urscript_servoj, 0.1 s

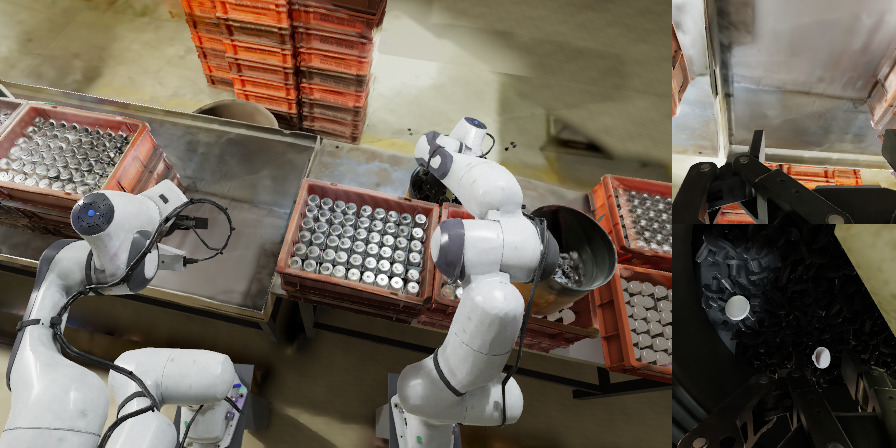R joints -2 28 -4 -100 15 115 -143, 603 -311 132, -19 23 -96, -78 -63 0, 33. L joints 1 -62 8 -161 4 126 4, 347 352 388, 46 -1 -89, 1 100 -1, 88. Camera -84 -37 1192, 49 1 -87, 6 -100 1
servoj([-0.0298, 0.4933, -0.0651, -1.7488, 0.2616, 2.0062, -2.5010]) # right
rq_move(161) # right
servoj([0.0236, -1.0889, 0.1366, -2.8044, 0.0781, 2.1908, 0.0751]) # left
rq_move(0) # left

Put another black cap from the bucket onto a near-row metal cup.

servoj([-0.0253, 0.4614, -0.0713, -1.7638, 0.2676, 2.0077, -2.4483]) # right
rq_move(162) # right
